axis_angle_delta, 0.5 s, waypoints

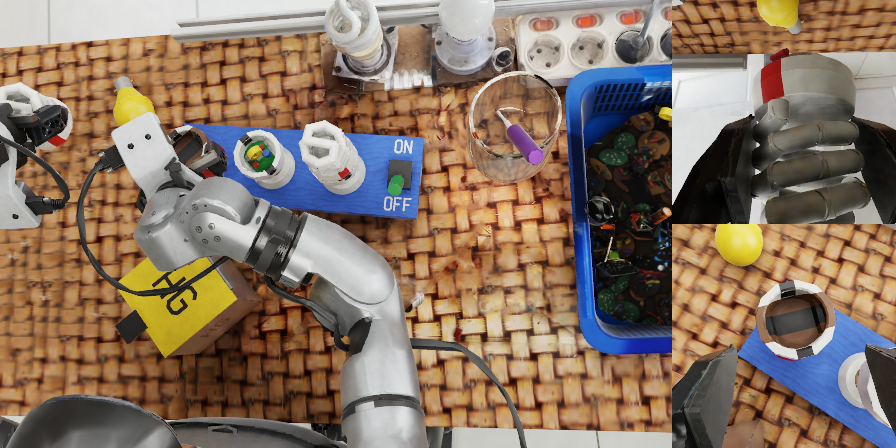R 322 116 120, 56 30 -78, 48 -88 0, 70. L 352 242 220, 56 5 -83, -5 100 3, 52. Camera 145 -202 853, 15 19 -97, 4 -98 -18

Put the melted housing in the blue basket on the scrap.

right position: 2.9 1.1 -3.7; rotation: -0.05 0.14 -0.99 0.6; gripper: 7.0
left position: 0.0 0.0 0.0; gripper: 4.0
